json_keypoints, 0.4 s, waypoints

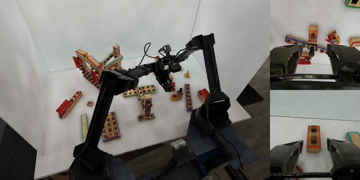R 613 -365 41, 85 -3 -53, -3 -100 0, 50. L 275 -221 127, -7 -47 -88, 100 -9 -4, 50. Camera -220 190 828, 60 -24 -76, -38 -92 -1
{"right": {"points": [510.6, -361.8, 104.3, 613.7, -329.8, 41.1, 611.5, -400.0, 41.1]}, "left": {"points": [283.3, -164.1, 232.5, 309.3, -223.8, 125.8, 239.7, -217.6, 128.3]}}

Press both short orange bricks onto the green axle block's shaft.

{"right": {"points": [516.7, -360.0, 111.9, 621.1, -327.3, 51.3, 619.4, -397.7, 51.3]}, "left": {"points": [271.7, -186.3, 166.8, 295.9, -250.7, 62.3, 226.3, -239.3, 63.0]}}
